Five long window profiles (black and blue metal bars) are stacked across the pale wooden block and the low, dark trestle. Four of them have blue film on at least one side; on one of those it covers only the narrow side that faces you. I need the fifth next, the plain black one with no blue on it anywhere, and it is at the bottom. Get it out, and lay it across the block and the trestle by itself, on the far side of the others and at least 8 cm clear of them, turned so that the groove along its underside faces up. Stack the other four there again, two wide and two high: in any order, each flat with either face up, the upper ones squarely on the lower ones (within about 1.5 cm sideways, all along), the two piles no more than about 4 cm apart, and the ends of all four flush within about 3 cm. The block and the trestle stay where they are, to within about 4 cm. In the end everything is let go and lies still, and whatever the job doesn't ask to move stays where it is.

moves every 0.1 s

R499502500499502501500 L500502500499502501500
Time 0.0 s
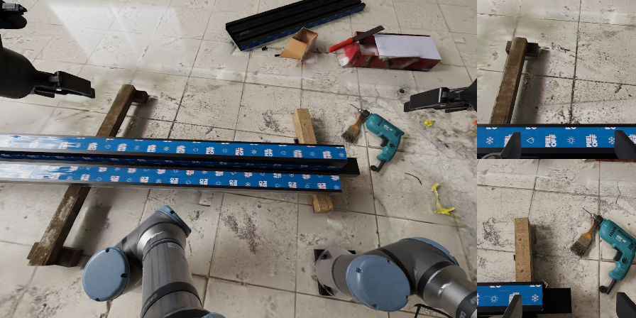C566 R600594322502588547600499496087 L404591330500587549600501498088

R497505499499504501500 L500505499499504501500
R491515498497514504500 L498516497496514504500
R486526496494523506500 L497526495494524506500
R479538494491535509500 L496539493491535509500
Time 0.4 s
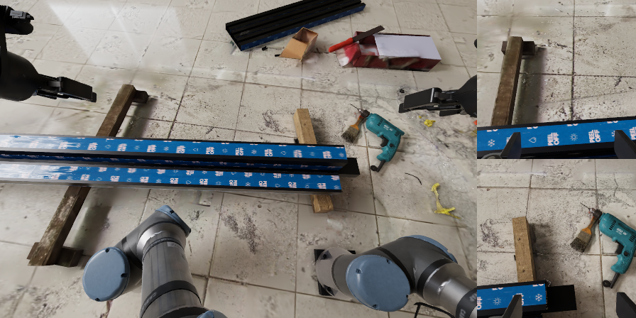C566 R599597322504590544599502487087 L404594330502589546599504488088

R474548492489544511500 L495548491488544511500
R470554491488550513500 L494554490487550513500
R468558491487553514500 L494558489486553514500
R467560490487555514500 L494560489485555514500
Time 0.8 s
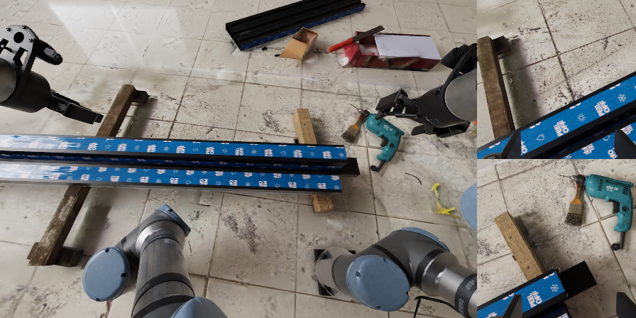C566 R592609320509594532586509449087 L402606327508593535586511450088

R467560490487555514500 L494561488485556514500
R466561489486555514500 L494561488485556514500
R466561489486556514500 L493561488485556514500
R465561489486556514500 L493561489485556515500
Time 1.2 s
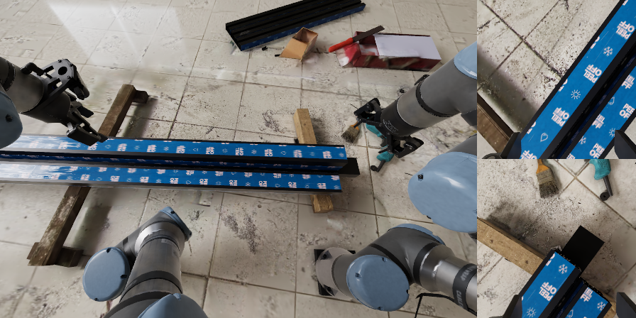C566 R584623318509598517553510416087 L401621325509598518553511416088

R465560490486556514500 L492561489485556515500
R468554491488550513500 L493555490487551513500
R471549492489545512500 L494549491488546512500
R480536494492533509500 L495536493491533508500
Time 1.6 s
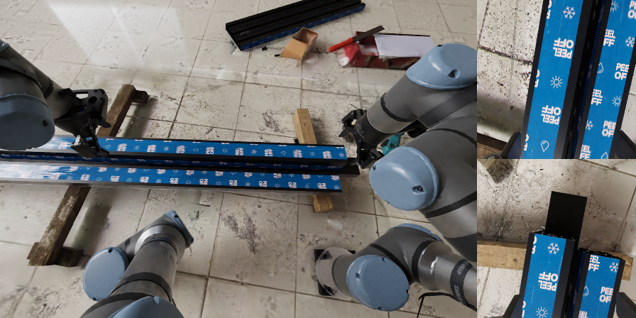C566 R576637315502600504512504401087 L399634322502600504512504401088

R486525496494523506500 L497524495494523506500
R492514498496513503500 L498514497496513503500
R496508499498507502500 L499508498498507502500
R498504500499504501500 L500504499499504501500
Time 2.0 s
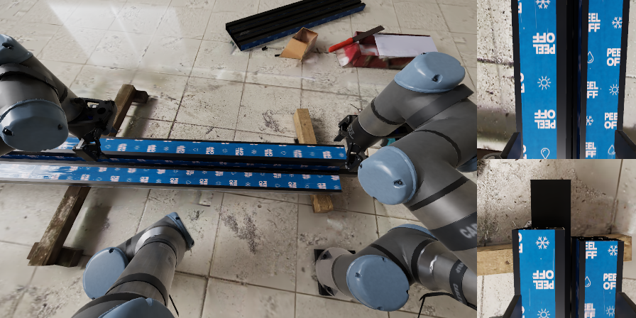C566 R573641315499600500497500400087 L398638321499600500498500400088

R499502500 L500502500
hold
hold
hold
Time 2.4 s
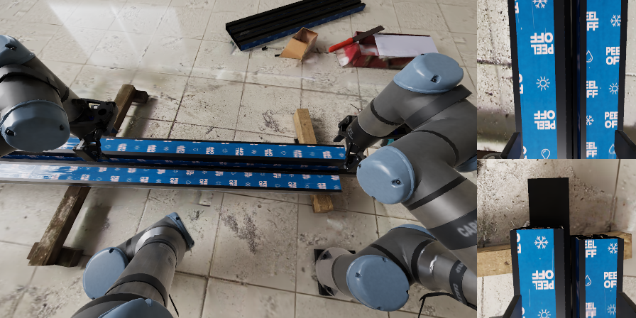C566 R573642315498600500495500400087 L398639321498600500496500400088

hold
R501502504 L500503503
R502505507 L500506507
R503517519 L500517517
R504528528500499500500 L501528526
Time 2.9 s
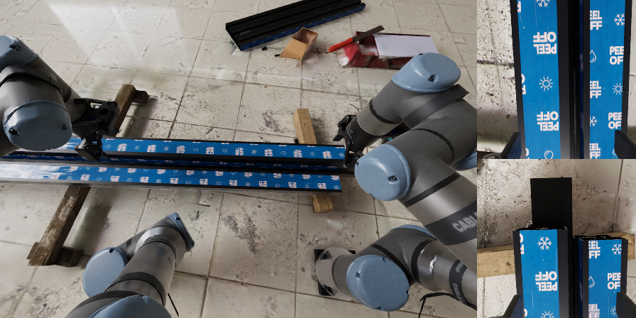C566 R573643317498600500496500400087 L398640323498600500496500400088

R504540528 L501541526
R504549525 L500550523500499500500
R502551517 L500551515
R501549510 L500549509
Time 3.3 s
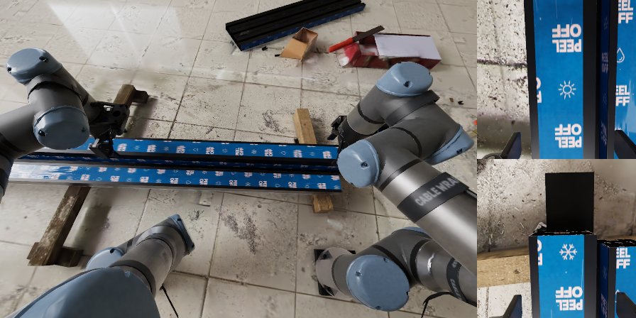C566 R574654323498600500496500400087 L398651329498600500496500400088

R501538505 L500538504
R500527502 L500527502
R500516501 L500516501
R500509500 L500508500
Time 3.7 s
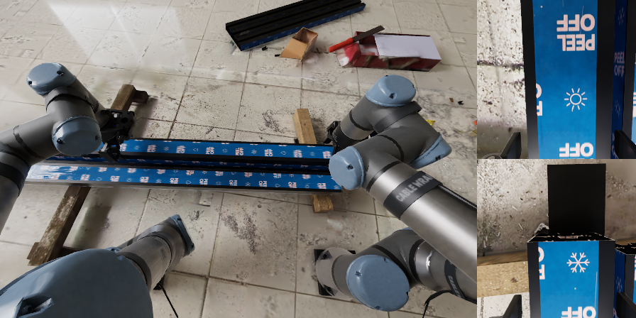C566 R574661324498600500496500400087 L398659330498600500496500400088

R500504500 L500504500
hold
hold
hold
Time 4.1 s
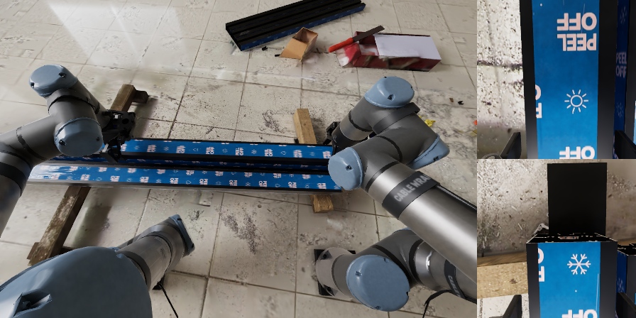C566 R574662324498600500496500400087 L398659330498600500496500400088

hold
hold
R500499500500499500460 L500498500500500500460
R500498500500499500460 L500497500500500500460
R500498500500500500460 L500497500500500500460
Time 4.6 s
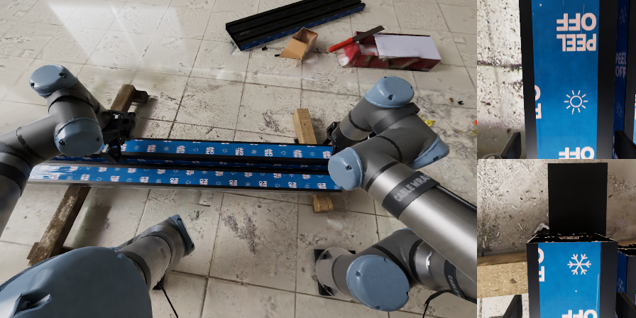C566 R574662324498600500497500400080 L399659329498600500496500400083

R500497500 L499496500
R500494500500500500460 L499494501500500500460
R500491501500500500460 L499491501500500500460
R499489497500500500460 L498489497500500500460
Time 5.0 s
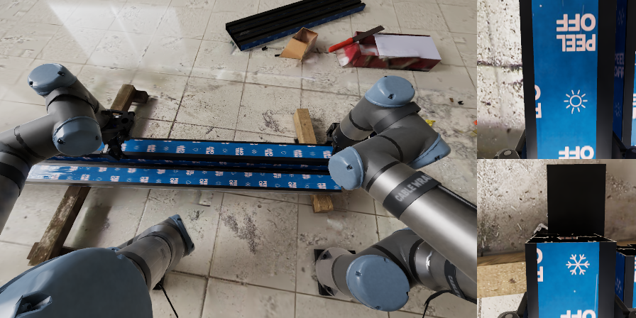C566 R574662323498600500497500400071 L399659329499600499496499400071

R498489493501500500460 L497489493500500500460
R494491476 L494491476
R491493460 L490493460
R487496441 L487496441
